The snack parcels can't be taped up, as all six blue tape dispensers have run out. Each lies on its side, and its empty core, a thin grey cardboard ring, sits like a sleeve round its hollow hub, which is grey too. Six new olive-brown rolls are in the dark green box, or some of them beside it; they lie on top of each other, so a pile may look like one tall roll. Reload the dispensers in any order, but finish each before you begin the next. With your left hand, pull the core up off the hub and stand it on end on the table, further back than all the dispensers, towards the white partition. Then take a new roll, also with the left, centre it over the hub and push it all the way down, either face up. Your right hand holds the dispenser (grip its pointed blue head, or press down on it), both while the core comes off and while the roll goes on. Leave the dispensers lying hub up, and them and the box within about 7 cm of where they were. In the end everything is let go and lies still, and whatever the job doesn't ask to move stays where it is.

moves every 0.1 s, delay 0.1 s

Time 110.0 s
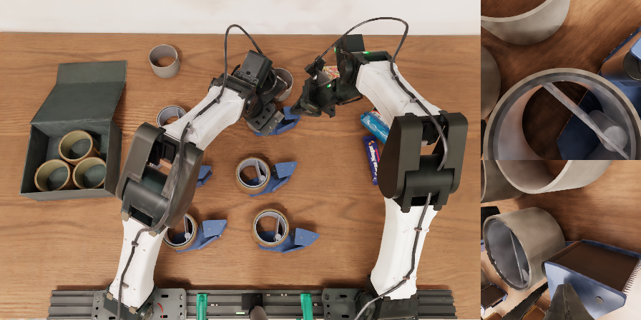C570 R535681349437577505577563493000 L515686350531590531572499431095

R500514493496499498500
R500514493496499498500
R500514493496499498500
R500514493496499498500
R500514493496499498500
R500514493496499498500
R500514493496499498500
R500514493496499498500 L501498500501500500468
R500514493496499498500 L501496501501500500468
R500514493496499498500 L502492502502500499484
R500514493496499498500 L503487503503500499484
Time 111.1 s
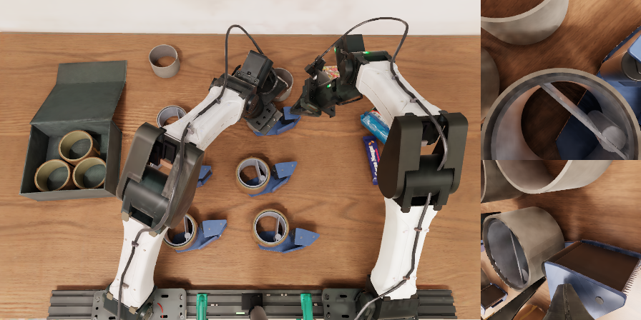C570 R535681349437577505577563493000 L515686350531590531572499431080

R500514493496499498500 L503480503502500499484
R500514493496499498500 L503472502
R500514493496499498500 L504462504
R500514493496499498500 L505455504502500498490
R500514493496499498500 L506454505
R501514494496499498500 L507456507503500498490
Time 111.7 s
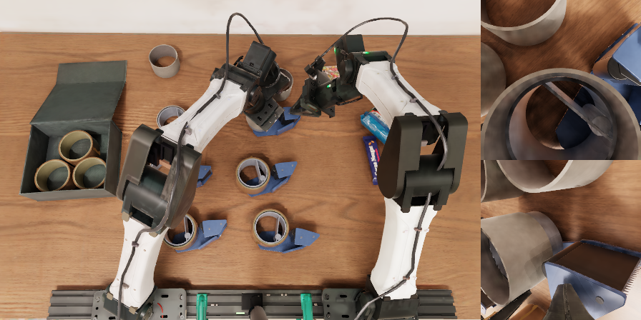C570 R535681349437577505577564493000 L515678350529591529572499431080

R501514493496499497500 L497461510503501498490
R501514494497499497500 L489463517503503497490
R501514495497500498500 L467476524502503498490
R501514494496500498500 L449486532502503497490
R501514493496499497500 L430499538
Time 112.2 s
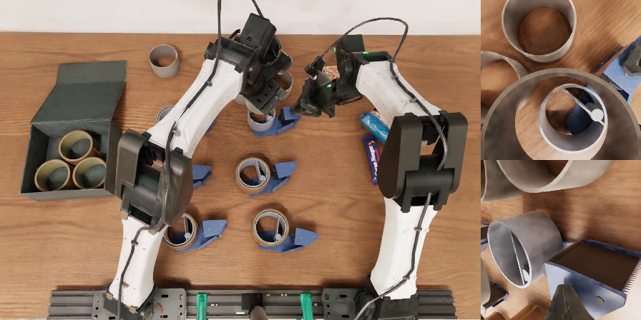C570 R535681349437577505577564493000 L509665356530590531572499431080

R501514494496499497500 L424506538500502498490
R501514494497499498500 L429511537501502499490
R501514495497499498500 L435512535502501499490
R501514494496500498500 L457522524501501498490
R501514494496500497500 L474532515500501498490
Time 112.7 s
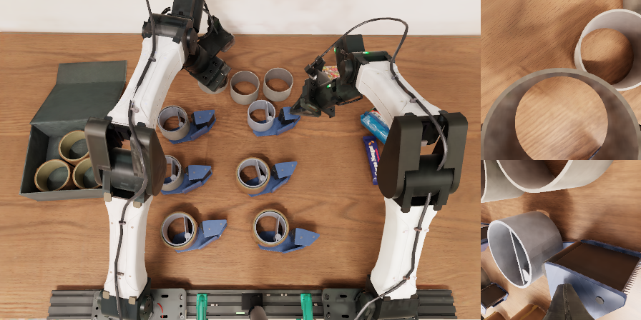C570 R535681349437577505577564493000 L477672372527591533577500437080

R501514493496499497500 L498533506500504498490
R501514494496499498500 L513535497498506498490
R501514494497499498500 L516537492497507498490
R500514495497500498500 L517537491496507498490
R501514494496500498500 L512529493497505498490
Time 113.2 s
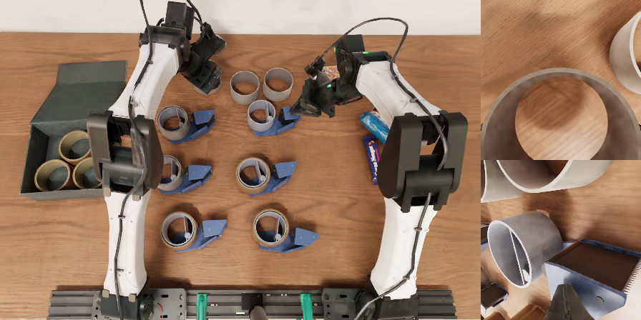C570 R535681349437577505577564493000 L479683375527590534576501434080

R501514493496499497500 L507521496499504497490
R501514494496499497500 L504513496499503497490
R501514494497499498500 L504509494498503498490
R501514495497500498500 L503507494498503498490
R501514494496500498500 L503507494498503498490
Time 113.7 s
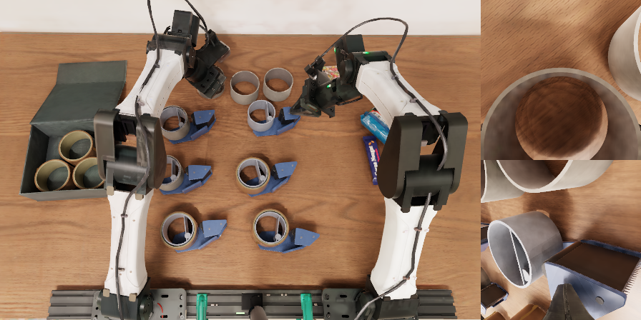C570 R535681349437577505577564493000 L480685375528590534575502434080

R501514493496499497500 L503507494498503498490
R501514493496499497500 L503507494498503498490
R501514494497499498500 L503506495498503498490
R501514495497499498500 L502503497
R501514493496500497500 L501502498
R501514494496500497500 L500503499
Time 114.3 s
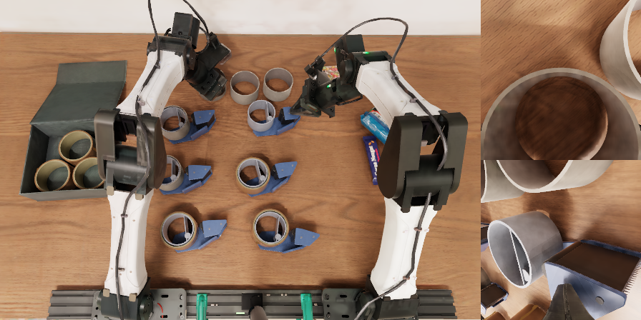C570 R535681349437577505577564493000 L481686374531590532573499432080

R501514493496500497500 L499503499
R501514494496499498500 L498502500
R501514493496499497500 L498502500
R501514494497499497500
R501514495497500498500
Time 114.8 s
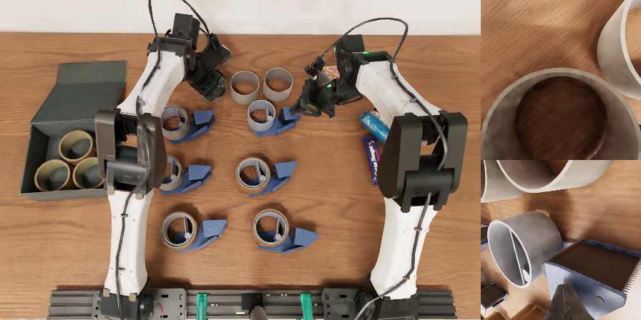C570 R535681349437577505577564493000 L481687373531590531573499432080

R501514494496500498500
R501514493496499497500
R501514493496499497500 L500498501501500500514
R501514494497499498500 L500496501501500500510
R501514495497499498500 L500492503502500500507
R501514493496500497500 L500488505
